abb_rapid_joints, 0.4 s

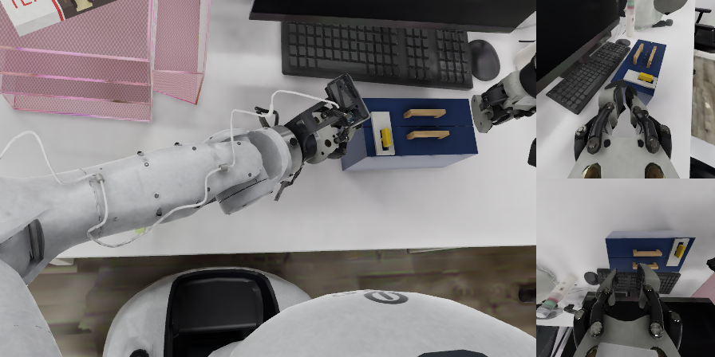R joints -121 63 96 -95 -120 -8 -55, 389 -341 216, -14 -1 -99, -5 100 0, 30. L joints 33 -64 0 -94 38 8 0, 398 -135 156, 42 -87 -27, -90 -43 0, 0. Camera 151 189 851, 20 -24 -95, -4 -97 24
T_ROB_R: MoveAbsJ [-121.0,62.7,96.1,-95.4,-120.1,-8.3,-55.5], vmax, fine, tool0;
T_ROB_R: g_MoveTo 30.0;
T_ROB_L: MoveAbsJ [33.1,-64.2,-0.2,-94.2,37.8,8.4,0.3], vmax, fine, tool0;
T_ROB_L: g_MoveTo 0.0;

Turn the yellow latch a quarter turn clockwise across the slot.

T_ROB_R: MoveAbsJ [-122.4,64.1,98.4,-97.2,-118.1,-11.0,-52.8], vmax, fine, tool0;
T_ROB_R: g_MoveTo 30.6;
T_ROB_L: MoveAbsJ [34.1,-52.6,-2.0,-104.7,37.7,8.8,-0.9], vmax, fine, tool0;
